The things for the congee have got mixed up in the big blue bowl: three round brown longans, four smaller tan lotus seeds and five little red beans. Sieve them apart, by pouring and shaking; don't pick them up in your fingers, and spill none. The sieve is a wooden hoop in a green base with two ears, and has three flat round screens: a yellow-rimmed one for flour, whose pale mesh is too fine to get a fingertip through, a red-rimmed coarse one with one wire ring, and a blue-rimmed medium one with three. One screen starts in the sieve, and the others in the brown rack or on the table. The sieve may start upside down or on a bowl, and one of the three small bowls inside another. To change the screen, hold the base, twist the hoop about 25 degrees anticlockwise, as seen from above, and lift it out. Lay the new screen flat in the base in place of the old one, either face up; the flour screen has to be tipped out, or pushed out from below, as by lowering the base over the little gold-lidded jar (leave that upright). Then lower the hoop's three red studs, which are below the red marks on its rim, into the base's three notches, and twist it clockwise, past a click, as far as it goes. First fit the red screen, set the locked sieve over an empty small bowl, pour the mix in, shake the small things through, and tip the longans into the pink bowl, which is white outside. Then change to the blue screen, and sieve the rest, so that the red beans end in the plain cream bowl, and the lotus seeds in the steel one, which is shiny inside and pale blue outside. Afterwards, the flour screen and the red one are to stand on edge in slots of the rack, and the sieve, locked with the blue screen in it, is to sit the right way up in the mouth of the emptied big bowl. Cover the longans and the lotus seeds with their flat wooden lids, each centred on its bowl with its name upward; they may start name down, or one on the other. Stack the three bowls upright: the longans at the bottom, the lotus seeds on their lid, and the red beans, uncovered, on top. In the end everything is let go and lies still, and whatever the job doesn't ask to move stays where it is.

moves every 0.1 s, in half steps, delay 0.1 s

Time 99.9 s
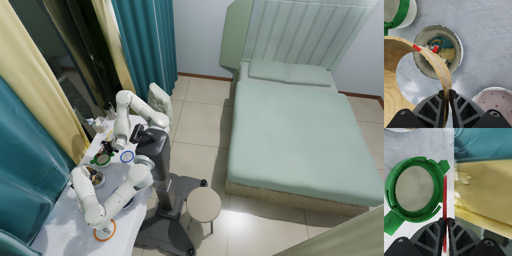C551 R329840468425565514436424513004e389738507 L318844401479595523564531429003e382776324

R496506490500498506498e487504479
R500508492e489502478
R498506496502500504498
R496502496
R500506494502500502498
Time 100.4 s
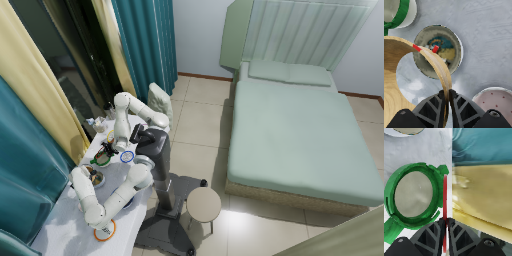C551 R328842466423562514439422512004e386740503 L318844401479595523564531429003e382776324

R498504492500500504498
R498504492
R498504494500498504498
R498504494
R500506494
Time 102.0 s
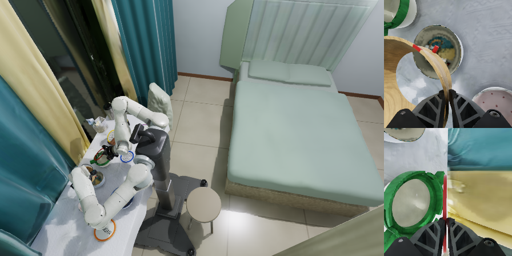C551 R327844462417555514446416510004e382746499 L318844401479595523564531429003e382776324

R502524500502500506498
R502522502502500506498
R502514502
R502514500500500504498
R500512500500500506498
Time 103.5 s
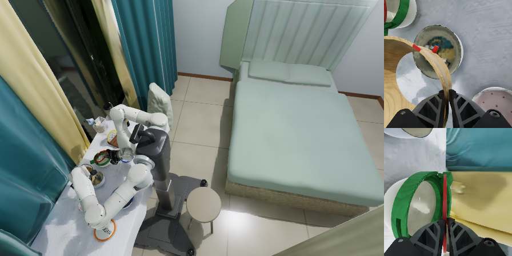C551 R328854462411543515458410507004e376759492 L318844401479595523564531429003e382776324

R494502502
R492502504
R492502502
R494504502e497496482
R494504502e497494478
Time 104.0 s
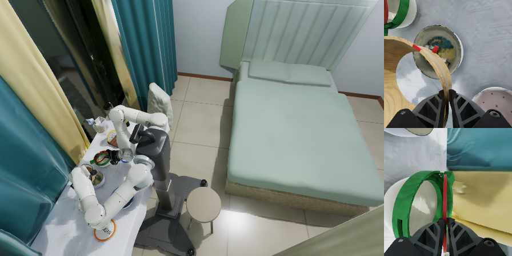C551 R327855462411543515458410507004e376759489 L318844401479595523564531429003e382776324

R492500502
R494498502
hold
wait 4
R500500502500500502514
R500500502500500502513
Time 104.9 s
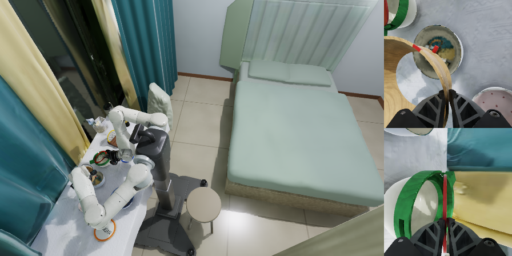C551 R326855462411543515458409507005e375758486 L318844401479595523564531429003e382776324

R502502500500500500510
hold
hold
hold
R508512498497500484500
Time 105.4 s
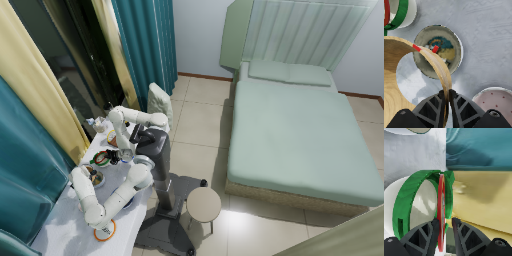C551 R326855463410542515459409507016e375757487 L318844401479595523564531429003e382776324

R516520499495500468500
R516502499495500474500
R520494495495500484500
R516496495498500490500
R516496497498500492500
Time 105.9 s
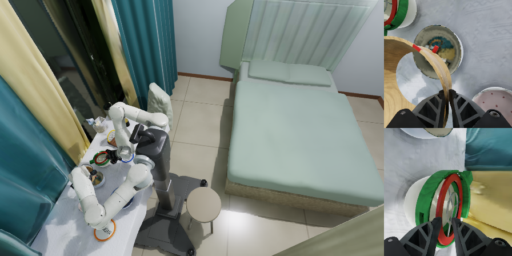C551 R330858462420559513442419509016e377751489 L318844401479595523564531429003e382776324

R518496497498502490500
R520498497498502490500
R510496498
R512488497
R516480497
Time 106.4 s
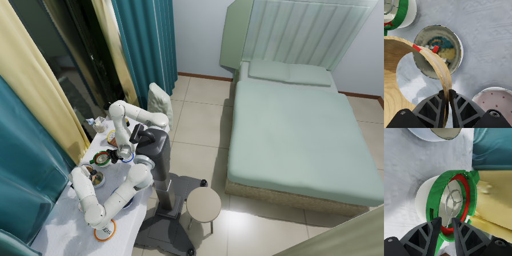C551 R334857462424564513437423511016e379748490 L318844401479595523564531429003e382776324

R518476495
R518476497
R520476495
R516480497e507492516
R508490498e505498514
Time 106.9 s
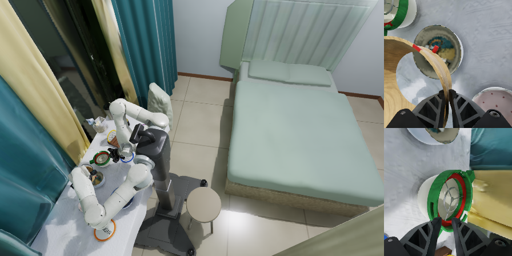C551 R339852461424564513437423511016e380744491 L318844401479595523564531429003e382776324

hold
hold
hold
R502502498498500498500e502500508
R506510498490504492500e503506524
R512522495479510487500e508516546
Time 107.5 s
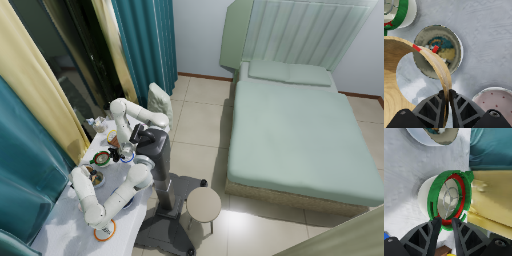C551 R340852461425565512436424512016e381745495 L318844401479595523564531429003e382776324

R516528493467516485500e513528565
R518532489459520482500e522538583
R518530489453522480500e532546595
R514524491449526482500e547552602
R510518498447528482500e561556603
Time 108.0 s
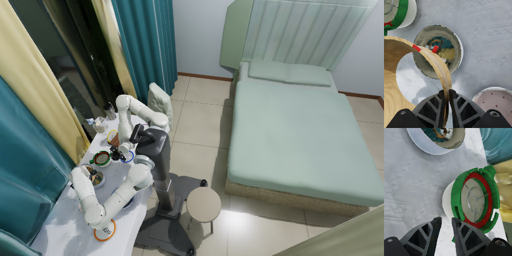C551 R344859458437578499430444545016e387753513 L318844401479595523564531429003e382776324

R504510504445526484500e575556601
R497500516448528490500e588554594
R493496530452528494500e596552584
R494492540456526498500e603546571
R492488552462524500500e605538559
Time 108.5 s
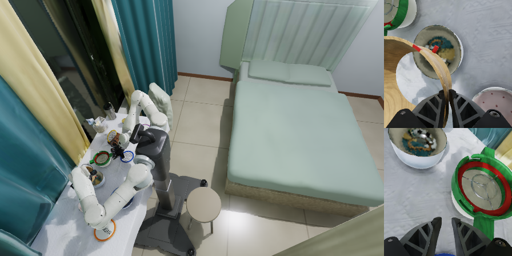C551 R344860461442578475441480578016e407766536 L318844401479595523564531429003e382776324

R495486558468522501500e600530545
R495486560476520505500e592522532
R500490554482516505500e577516522
R502492542488512503500e559510513
R501496528492506502500e534506506
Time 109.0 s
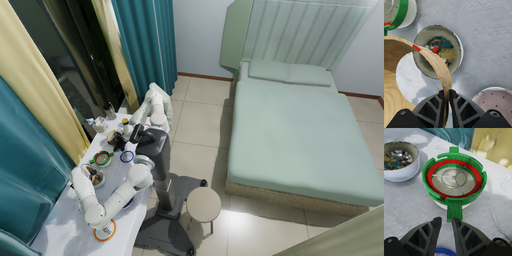C551 R344856474435569468454498589016e429772546 L318844401479595523564531429003e382776324

R499498512e514502503
R500502506
hold
hold
hold
R500500500500500500530 L501500512
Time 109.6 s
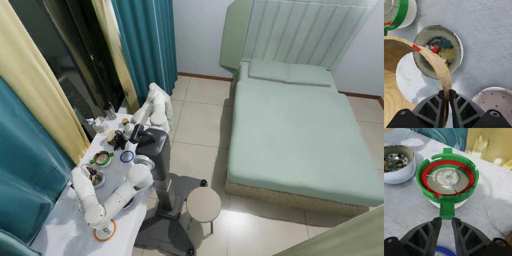C551 R344856477434568467456500590016e433773547 L318844401479595523564531429003e381776324

R500500500500500500530 L503502524
R500500500500500500518 L505502530
L505502528
L505504528
L507504528
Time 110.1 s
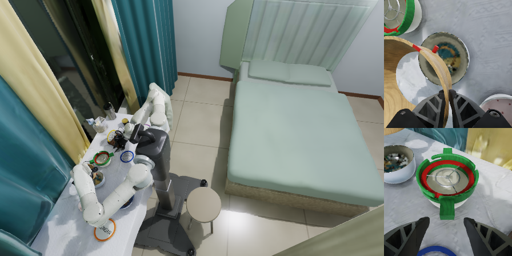C551 R344856477434568467456500590045e433773547 L319844407479595523564531430003e378777327

L507504528
L505504522
R494506498 L505504522
R488510495 L505504524
R486514493 L505504528
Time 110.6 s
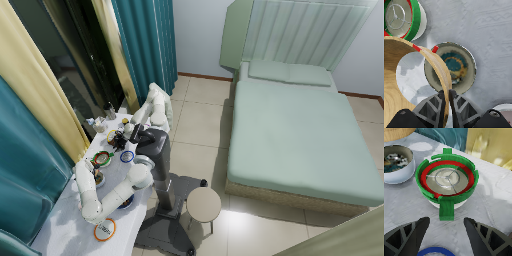C551 R343857476434568467456500590045e432773547 L320844414479595523564531429003e375777331

R486514493 L505504528
R486514493 L503504528
R486514493500502500500 L503504526
R484514493 L503504526
R488510495 L503504520
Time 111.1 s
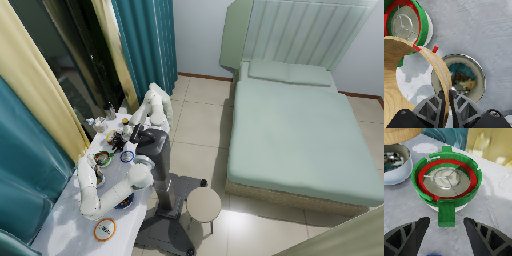C551 R340860475434568468456500590045e426774545 L321845421479595523564531429003e371778336

R488510495 L503504520
R486512493 L503504524
R486514493 L505504528
R486514493 L505504526
R486514493 L503504526
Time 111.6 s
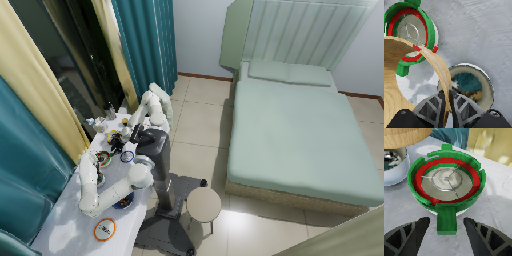C551 R336863473434568468456500590045e421775543 L323845428479595523564531429003e368779340

R486512493 L503504528
R484514493 L503504526
R488510495 L503504520
R494504496 L503504520
L503504524
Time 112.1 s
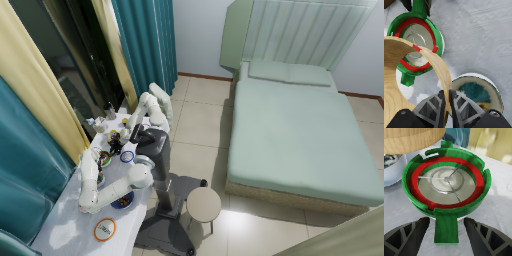C551 R334866472434568468456500590045e417777542 L324846434479595523564531429003e365779345

L505504528
L505504526
L503504526
L503504524
L503504522
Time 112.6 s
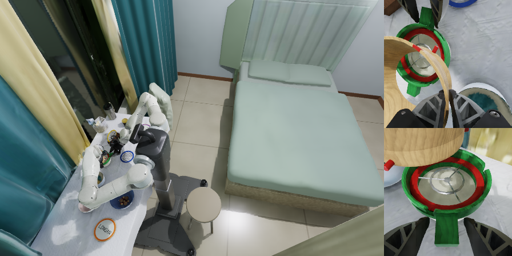C551 R333866472434568468456500590045e417777542 L325846441479595523563531429003e363780351

L503504520
L501502512
L500506510
L500510510
L503512512
